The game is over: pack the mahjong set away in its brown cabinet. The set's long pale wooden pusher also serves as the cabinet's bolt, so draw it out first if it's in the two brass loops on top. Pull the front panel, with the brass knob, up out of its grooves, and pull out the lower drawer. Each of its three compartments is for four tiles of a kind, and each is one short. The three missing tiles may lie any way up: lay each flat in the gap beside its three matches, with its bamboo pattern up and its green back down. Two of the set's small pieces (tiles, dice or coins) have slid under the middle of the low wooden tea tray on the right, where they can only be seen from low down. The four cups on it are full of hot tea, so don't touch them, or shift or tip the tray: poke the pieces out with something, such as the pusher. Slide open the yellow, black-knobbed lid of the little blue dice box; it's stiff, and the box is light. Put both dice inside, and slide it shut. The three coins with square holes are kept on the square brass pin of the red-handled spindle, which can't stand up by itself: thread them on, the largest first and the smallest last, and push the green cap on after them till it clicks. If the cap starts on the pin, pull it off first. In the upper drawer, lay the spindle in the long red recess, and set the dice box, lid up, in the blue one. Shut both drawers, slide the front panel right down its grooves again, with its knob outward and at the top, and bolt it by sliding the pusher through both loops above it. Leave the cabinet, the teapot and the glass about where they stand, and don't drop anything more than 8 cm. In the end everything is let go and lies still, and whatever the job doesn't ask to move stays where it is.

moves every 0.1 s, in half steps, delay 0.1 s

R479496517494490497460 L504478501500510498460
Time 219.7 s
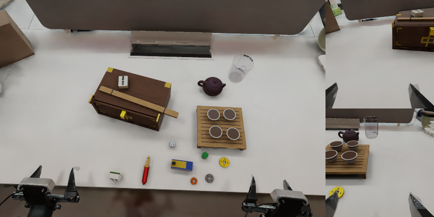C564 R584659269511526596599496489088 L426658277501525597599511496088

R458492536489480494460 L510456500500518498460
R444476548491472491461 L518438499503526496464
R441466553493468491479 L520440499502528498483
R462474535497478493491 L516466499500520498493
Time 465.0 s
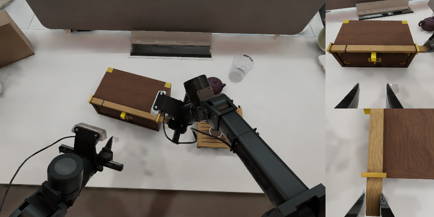C564 R508659316444581516528500596020 L465641296525550583596500471031

R483500503
R483500503
R483500503
R489500502
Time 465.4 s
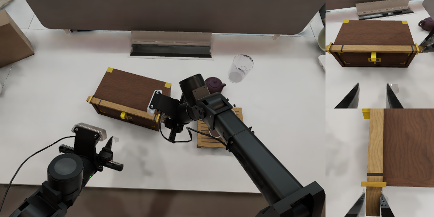C564 R505659316444581517528499596020 L465641296525550583596500471031

R494500501
hold
hold
R498500500500498502518
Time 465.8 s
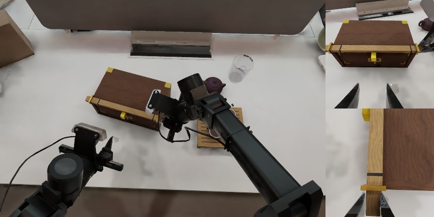C564 R505659317444581517528499596020 L465641296525550583596500471031

R498500500500498502518
R496500499500498502514
hold
R498496498
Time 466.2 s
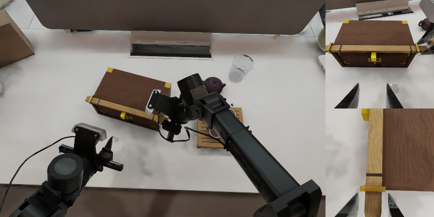C564 R505659317444581517528500596036 L465641296525550583596500471031

hold
hold
R511458496
R521418493
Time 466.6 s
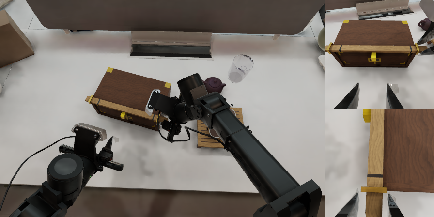C564 R504658317443581516527500596036 L465641296525550583596500471031

R528394488
R531390483
R521436483
R510482485494500497500
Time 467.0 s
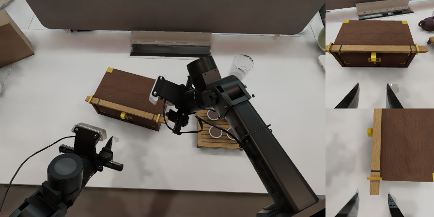C564 R508639316442580518527498596036 L465641296525550583596500471031

R506510491494502497500
R503506496
hold
hold
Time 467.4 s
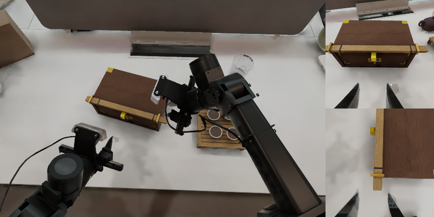C564 R509639315443580516527500596036 L465641296525550583596500471031

hold
hold
hold
hold
hold
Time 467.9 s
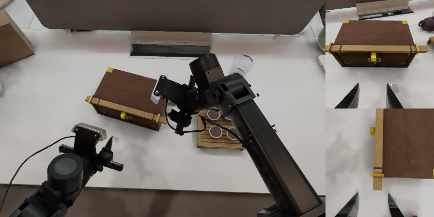C564 R509638315443580516528500596036 L465641296525550583596500471031

hold
hold
hold
hold
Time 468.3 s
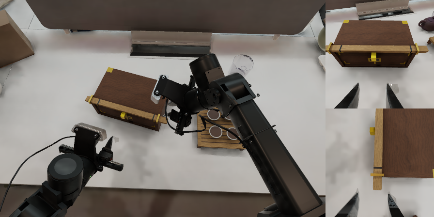C564 R509638315443581516528500596036 L465641296525550583596500471031

hold
hold
hold
hold
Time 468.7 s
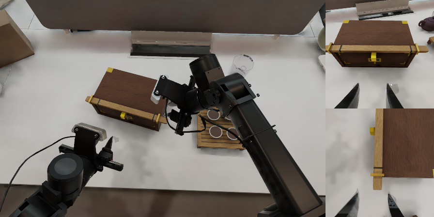C564 R509638315443581516528500596036 L465641296525550583596500471031

done
